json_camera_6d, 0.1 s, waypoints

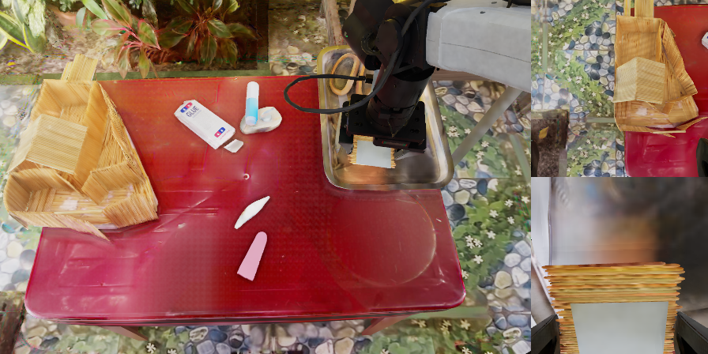R 170 -45 592, 5 44 90, 98 14 -12, 72. L -364 -88 324, -3 -2 100, 100 -3 2, 98. Camera 568, 0 -45 -89
{"right": {"position": [0.170, -0.045, 0.592], "rotation": [0.175, -0.886, 0.429, 0.984, 0.137, -0.117], "gripper": 0.072}, "left": {"position": [-0.364, -0.088, 0.324], "rotation": [-0.025, -0.999, -0.023, 0.999, -0.026, 0.025], "gripper": 0.098}}

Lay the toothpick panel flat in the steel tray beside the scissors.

{"right": {"position": [0.169, -0.035, 0.614], "rotation": [0.182, -0.888, 0.422, 0.983, 0.147, -0.114], "gripper": 0.060}, "left": {"position": [-0.364, -0.088, 0.324], "rotation": [-0.025, -0.999, -0.023, 0.999, -0.026, 0.024], "gripper": 0.098}}
